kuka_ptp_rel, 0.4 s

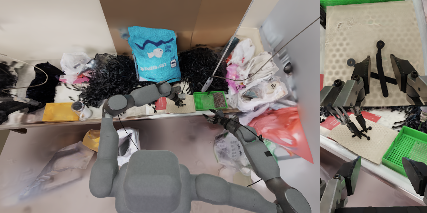R joints 23 -11 -74 110 69 -12 -27, 457 -335 154, 64 50 -59, 61 -79 0, 59. L joints -29 -87 88 -58 -74 26 35, 565 -183 37, 4 -50 -86, -100 -9 1, 27. Camera 34 -12 1203, 40 0 -92, 4 -100 2

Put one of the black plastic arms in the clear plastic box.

R: GRIP(59.9)
L: PTP_REL {A1 0.85, A2 0.20, A3 -0.85, A4 -0.04, A5 1.34, A6 0.07, A7 -0.45}
L: GRIP(20.5)
